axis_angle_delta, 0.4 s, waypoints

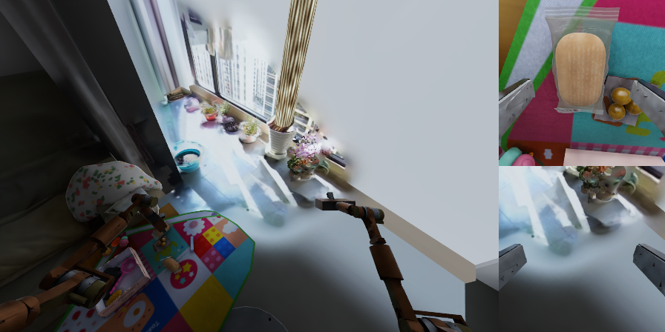R 684 -440 199, 67 -1 -74, -1 -100 1, 84. L 607 481 64, -1 0 -100, -59 -80 0, 74. Base. Camera 168 -1 995, 70 -3 -71, -2 -100 2

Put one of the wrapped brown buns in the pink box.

right position: 0.0 0.0 0.0
left position: 0.5 -0.1 -4.1; rotation: -0.28 0.12 -0.95 1.0; gripper: 7.4
base: 0.0 0.0 0.0
